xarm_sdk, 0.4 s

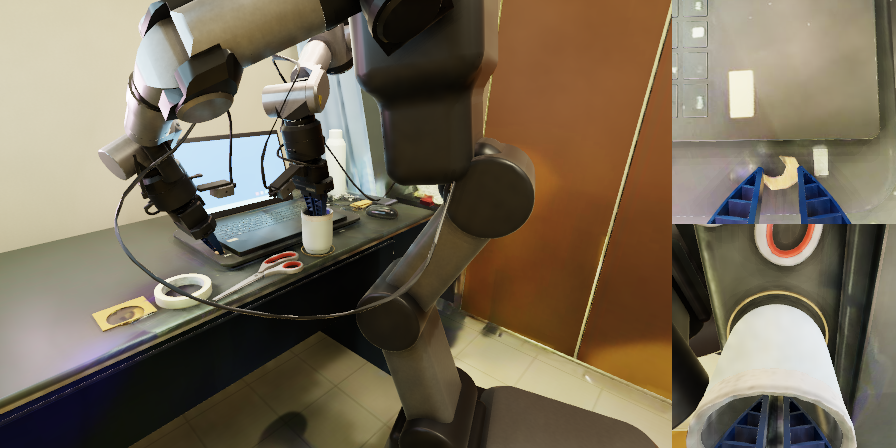R 225 -18 81, -6 -16 -98, 94 -34 0, 9. L 404 152 31, -13 -42 -90, -95 30 0, 20. Camera -188 720 378, 42 -84 -35, -90 -44 0
right.set_servo_cartesian([224.9, -18.1, 80.8, 180.0, 10.0, 70.3])
right.set_gripper_position(73)
left.set_servo_cartesian([404.3, 152.3, 31.1, -179.9, -26.4, -107.8])
left.set_gripper_position(167)

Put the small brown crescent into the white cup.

right.set_servo_cartesian([224.9, -18.1, 85.9, 179.9, 9.9, 70.3])
right.set_gripper_position(198)
left.set_servo_cartesian([402.4, 151.5, 34.5, -179.9, -26.4, -107.8])
left.set_gripper_position(104)
